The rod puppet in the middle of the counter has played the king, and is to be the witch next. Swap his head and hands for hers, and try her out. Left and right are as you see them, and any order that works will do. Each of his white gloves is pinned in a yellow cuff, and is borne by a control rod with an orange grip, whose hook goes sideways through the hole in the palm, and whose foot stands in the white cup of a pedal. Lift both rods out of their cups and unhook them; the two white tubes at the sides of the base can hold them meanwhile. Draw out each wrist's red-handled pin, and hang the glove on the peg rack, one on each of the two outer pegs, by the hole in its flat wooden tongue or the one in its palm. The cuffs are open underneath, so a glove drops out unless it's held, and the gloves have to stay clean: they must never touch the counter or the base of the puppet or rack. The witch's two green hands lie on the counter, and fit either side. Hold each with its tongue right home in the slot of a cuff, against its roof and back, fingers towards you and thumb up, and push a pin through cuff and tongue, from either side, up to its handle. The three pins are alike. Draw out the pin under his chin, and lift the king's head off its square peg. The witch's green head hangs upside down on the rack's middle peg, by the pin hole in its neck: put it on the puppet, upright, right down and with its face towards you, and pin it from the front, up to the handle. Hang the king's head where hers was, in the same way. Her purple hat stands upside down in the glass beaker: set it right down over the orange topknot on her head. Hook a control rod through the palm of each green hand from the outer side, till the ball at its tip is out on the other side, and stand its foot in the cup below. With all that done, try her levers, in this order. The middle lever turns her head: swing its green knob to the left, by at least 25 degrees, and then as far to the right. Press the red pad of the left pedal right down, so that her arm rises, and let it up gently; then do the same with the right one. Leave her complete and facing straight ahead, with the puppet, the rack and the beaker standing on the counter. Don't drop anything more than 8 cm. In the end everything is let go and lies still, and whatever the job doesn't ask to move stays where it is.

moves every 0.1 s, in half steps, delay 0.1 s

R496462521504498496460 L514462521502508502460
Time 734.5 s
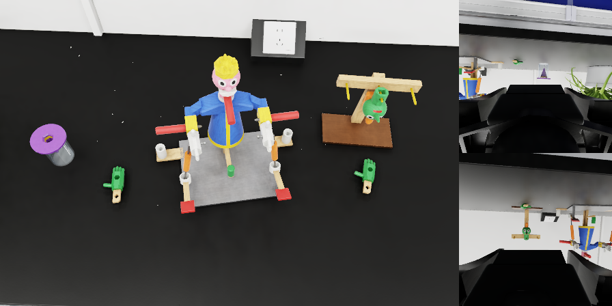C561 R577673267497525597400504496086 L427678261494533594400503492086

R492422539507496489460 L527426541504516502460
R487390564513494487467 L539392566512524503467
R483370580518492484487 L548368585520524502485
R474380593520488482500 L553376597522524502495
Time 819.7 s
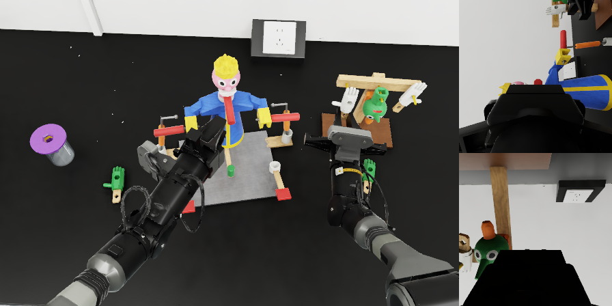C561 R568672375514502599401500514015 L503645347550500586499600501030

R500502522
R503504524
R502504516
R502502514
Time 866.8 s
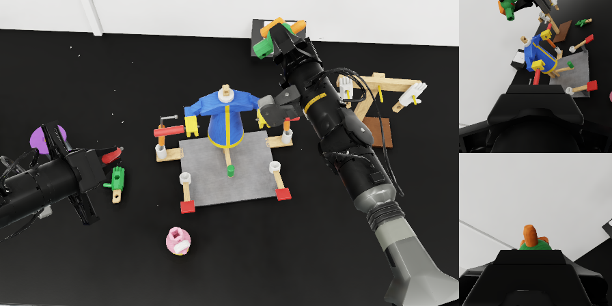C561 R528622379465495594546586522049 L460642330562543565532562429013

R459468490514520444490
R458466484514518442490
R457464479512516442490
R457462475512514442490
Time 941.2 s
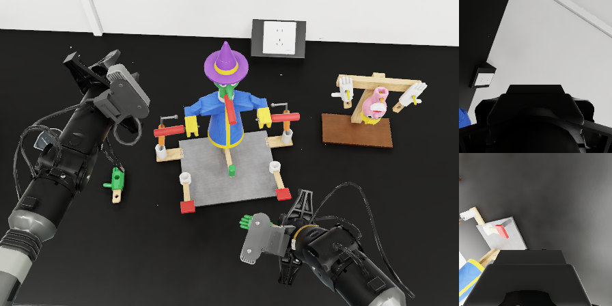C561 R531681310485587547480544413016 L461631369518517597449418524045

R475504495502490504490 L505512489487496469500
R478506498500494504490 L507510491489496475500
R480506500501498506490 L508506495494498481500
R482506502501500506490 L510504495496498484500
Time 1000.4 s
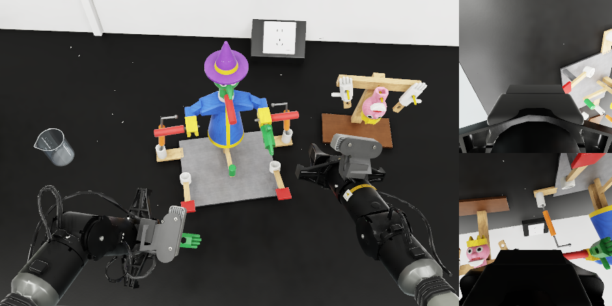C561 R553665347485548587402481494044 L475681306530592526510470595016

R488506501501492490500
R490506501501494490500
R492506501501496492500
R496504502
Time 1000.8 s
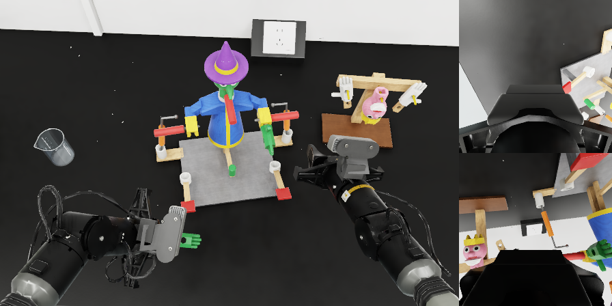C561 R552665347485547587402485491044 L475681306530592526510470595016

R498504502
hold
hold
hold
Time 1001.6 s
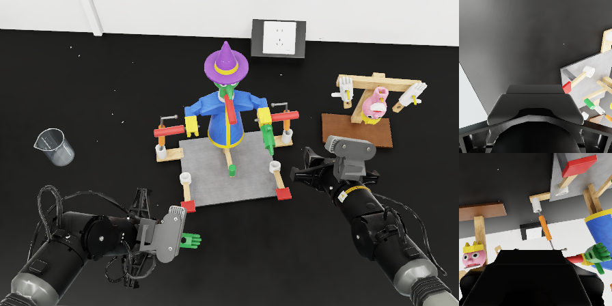C561 R550668346484551585403478494044 L475681306530592527510469595016

R474502467476516541500
R472502465474516541500
R470506463474516541500
R470506461472516541500
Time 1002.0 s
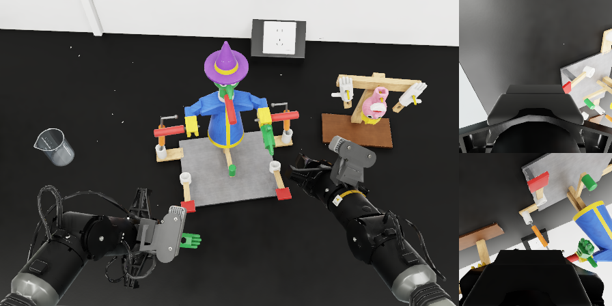C561 R545668341479558579410457508044 L475681306530592527510469595016

R468506461472516541500
R465510460470514541500
R463512460470514540500
R461512458468514540500
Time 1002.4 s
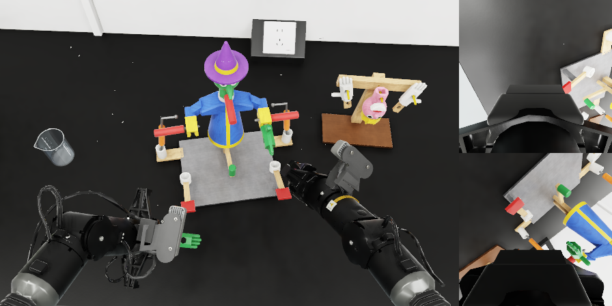C561 R540669336473563573423440523044 L475681306530592527510469595016

R461514456468514538500
R459514454466512538500
R457514454466512538500
R455514453464510538500
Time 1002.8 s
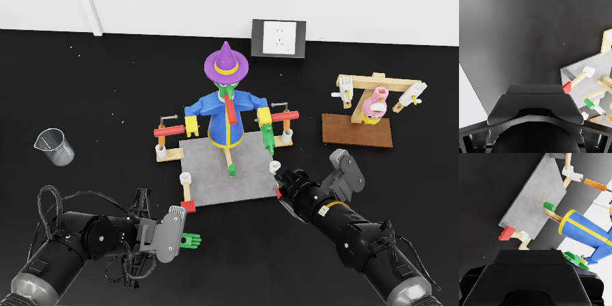C561 R533670330465567566440430539044 L475681306530592527510469595016

R452514451464510538500
R450514449462510536500
R448514449460510537500
R448514447458508537500
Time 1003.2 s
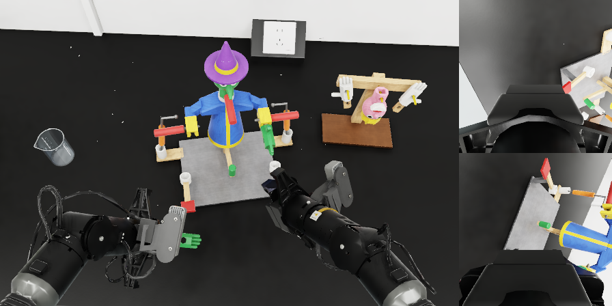C561 R526671324456569557458428555044 L475681306530592527510469595016

R446512446458508537500
R442510446458506537500
R440510444456506535500
R438512444456504535500
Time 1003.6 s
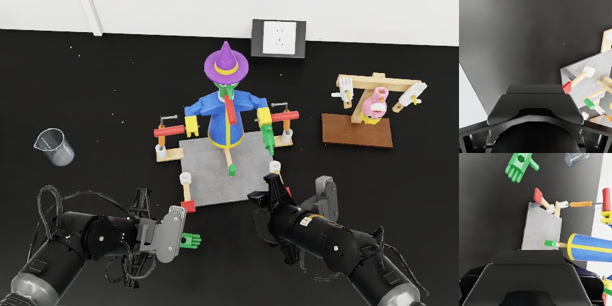C561 R518671318446569548476433570044 L475681306530592527510469595016

R435516443454504535500
R433518441451504534500
R431520441449504534500
R436518445453502531500
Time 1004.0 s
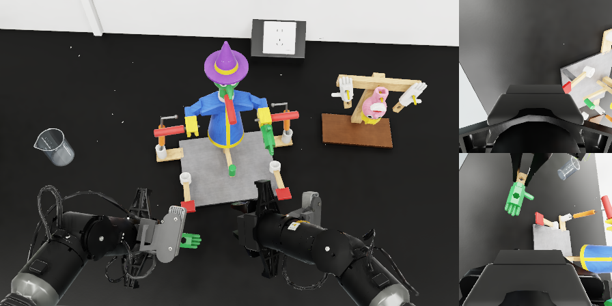C561 R509672312437567539493444583044 L475681306530592527510469595016

R446516452460498524500
R453514457466496520500
R457514460470496517500
R459514460472496517500
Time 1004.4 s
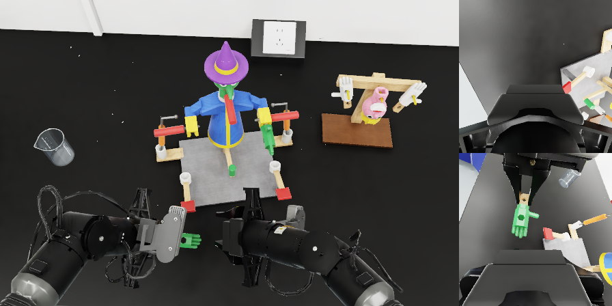C561 R502674309431565533502456590044 L475681306530592527510469595016

R464512462473494515500
R470510465477494513500
R472510467479494510500
R470510467479494510500
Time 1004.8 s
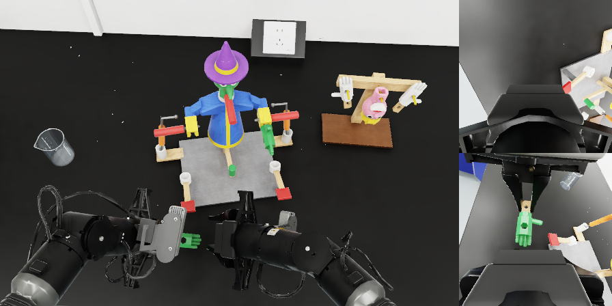C561 R498675307429563530506462592044 L475681306530592527510469595016

R470510469479494510500
R473510471481494510500
R477508472483494510500
R481504474485492508500
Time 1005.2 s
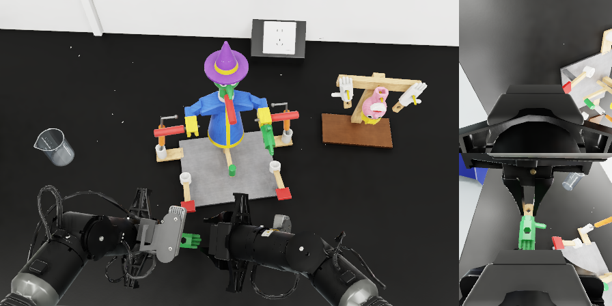C561 R496676307428563529508466594044 L475681306530592527510469595016

R485502473487492507500
R487502473487492507500
R487502473487490507500
R487502473489490505500
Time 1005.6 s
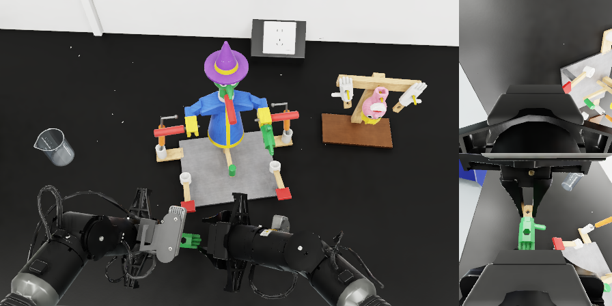C561 R495676307427562529509467594044 L475681306530592527510469595016

R489502475490492505500
R492502479492492503500
R494502485494494503500
R497502490
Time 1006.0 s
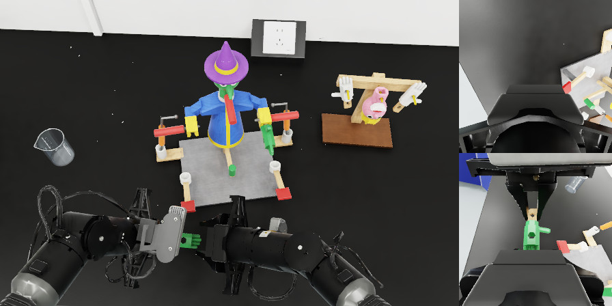C561 R494676305425562525507470595044 L475681306530592527510469595016

R500502496
hold
hold
hold
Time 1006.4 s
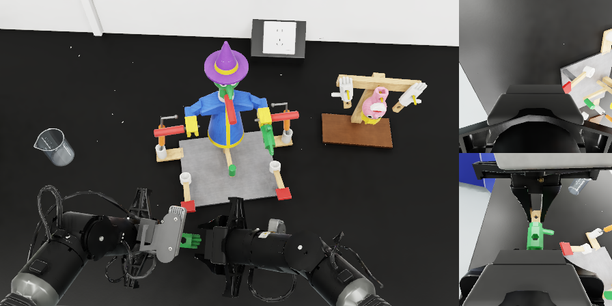C561 R494676304425562523506471596044 L475681306530592527510469595016

R492510505500502496500
R481516508499502494500
R483512508
R481510508
R481508510
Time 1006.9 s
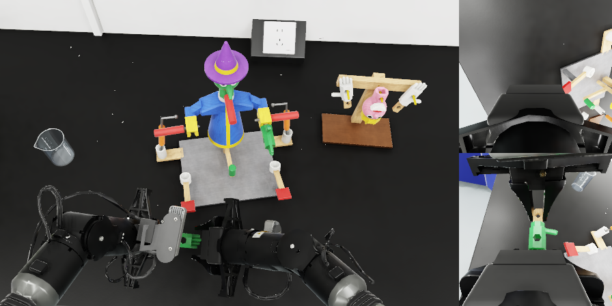C561 R492679304426564521505474596044 L475681306530592527510469595016

R481508514
R485502512
R485500510
R485498510
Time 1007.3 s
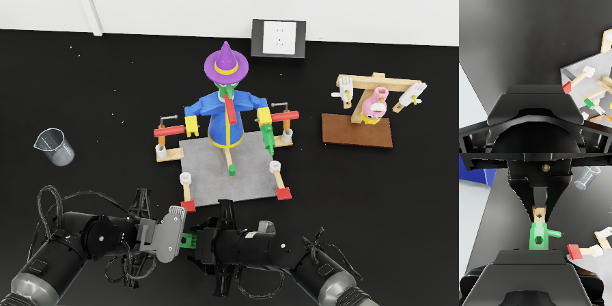C561 R489682304427565521504474596044 L475681306530592527510469595016

R483500512
R483500512
R485498510
R489494507
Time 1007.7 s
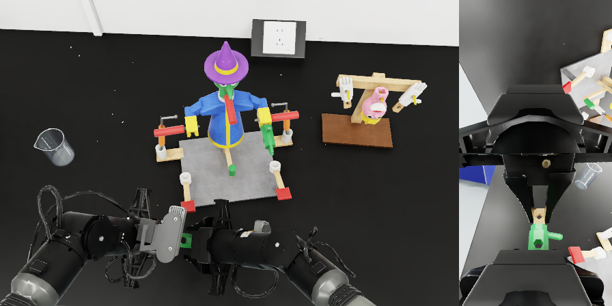C561 R488684305427565521505474597044 L475681306530592527510469595016

R493490507
R495488507
R495486507
R497488506
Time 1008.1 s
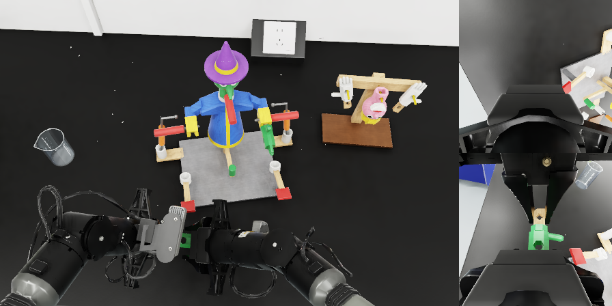C561 R487684305427565521505474596044 L475681306530592527510469595016

R496490504
R498492502
R498494502
R500496502
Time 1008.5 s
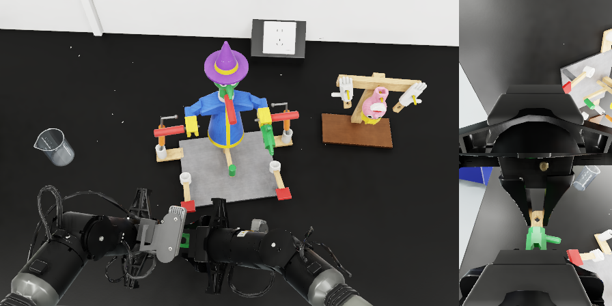C561 R486684306427564522505472596045 L475681306530592527510469595016

hold
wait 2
R500498500500500500460
R500498500500500500460
R500498500500500500471
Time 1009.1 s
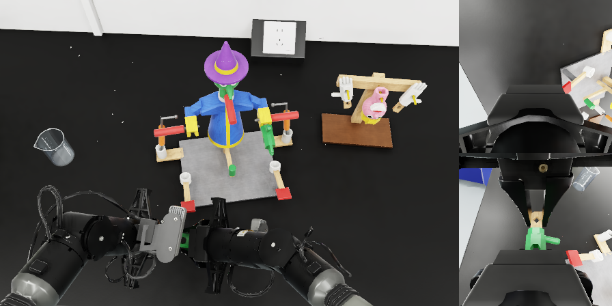C561 R486683306427564523505472596028 L475681306530592527510469595016

R500498500500500500476
R500498500500500500476
R500498500500500500476
hold
hold
